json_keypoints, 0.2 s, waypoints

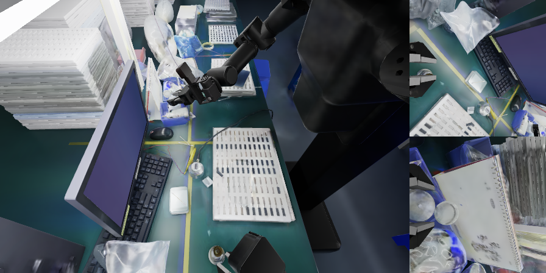R 466 -251 107, 78 -36 -51, -41 -91 1, 45. L 290 401 249, 46 -46 -77, -71 -70 0, 18. Camera 334 431 681, -1 -62 -78, -100 3 -1
{"right": {"points": [372.4, -207.7, 168.5, 479.4, -221.0, 106.7, 452.9, -280.0, 107.3]}, "left": {"points": [235.3, 455.2, 341.2, 276.5, 387.3, 249.3, 303.3, 413.8, 249.4]}}

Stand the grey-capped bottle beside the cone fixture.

{"right": {"points": [373.9, -207.4, 212.3, 472.6, -240.9, 152.0, 464.4, -259.2, 152.0]}, "left": {"points": [235.4, 455.2, 341.3, 276.6, 387.2, 249.4, 303.7, 414.1, 249.6]}}
